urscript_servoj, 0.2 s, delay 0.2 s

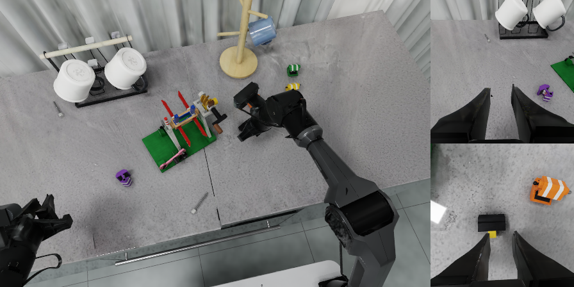R joints 10 120 -105 4 58 -18, 486 -182 43, 31 13 -94, 51 -86 5, 26. L joints 14 62 -50 -32 30 33, 328 337 179, 82 0 -57, 0 -100 1, 24. Camera 141 -2 759, 39 -7 -92, -20 -98 -1
servoj([0.1672, 2.0912, -1.8277, 0.0743, 1.0070, -0.3186]) # right
rq_move(188) # right
servoj([0.2487, 1.0872, -0.8731, -0.5643, 0.5279, 0.5847]) # left
rq_move(193) # left

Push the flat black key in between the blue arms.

servoj([0.1641, 2.0818, -1.8304, 0.1543, 0.9907, -0.3498]) # right
rq_move(186) # right
rq_move(190) # left
